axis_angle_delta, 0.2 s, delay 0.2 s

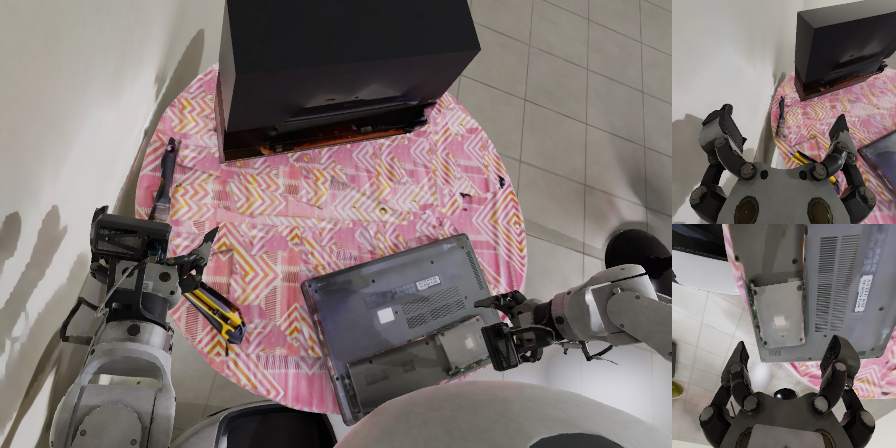R 211 -295 64, -2 33 -94, 98 19 5, 105. L 362 247 234, 96 -14 -24, -15 -99 -3, 121. Camera 138 225 862, 31 -29 -90, -10 -96 28

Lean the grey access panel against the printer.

right position: -0.2 -0.3 -1.2; rotation: -0.38 0.28 0.88 3.8; gripper: 10.4
